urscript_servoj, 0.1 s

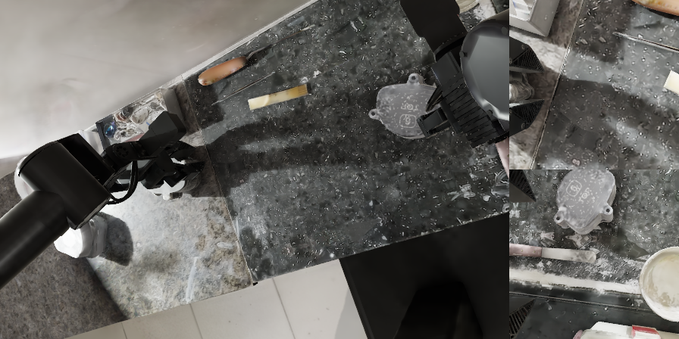R joints 53 -124 -16 -122 -138 24 -34, 290 -296 141, 0 0 -100, 14 -99 0, 103. L joints 101 134 66 -96 50 52 -18, 395 259 26, 1 -2 -100, -95 -32 0, 33. Camera 246 -295 851, 9 45 -89, -31 -83 -46
servoj([0.9196, -2.1648, -0.2859, -2.1329, -2.4090, 0.4171, -0.5869]) # right
rq_move(0) # right
servoj([1.7576, 2.3409, 1.1461, -1.6686, 0.8707, 0.9108, -0.3170]) # left
rq_move(174) # left

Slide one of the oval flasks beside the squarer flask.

servoj([1.7521, 2.3060, 1.1348, -1.6743, 0.8624, 0.9036, -0.3209]) # left
rq_move(175) # left
